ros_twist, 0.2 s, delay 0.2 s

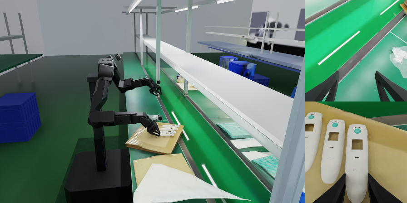R 366 -469 65, 66 -8 -75, -13 -99 0, 35. L 471 163 150, 52 -53 -67, -71 -71 1, 63. Camera 139 -1820 810, 13 93 -34, 99 -13 0

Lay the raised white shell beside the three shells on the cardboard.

right_twist: {linear: {x: 0.000, y: 0.001, z: 0.002}, angular: {x: 0.00, y: -0.01, z: 0.00}}
right_gripper: {position: 0.029}
left_twist: {linear: {x: 0.000, y: 0.000, z: 0.000}, angular: {x: 0.00, y: 0.00, z: 0.00}}
left_gripper: {position: 0.063}
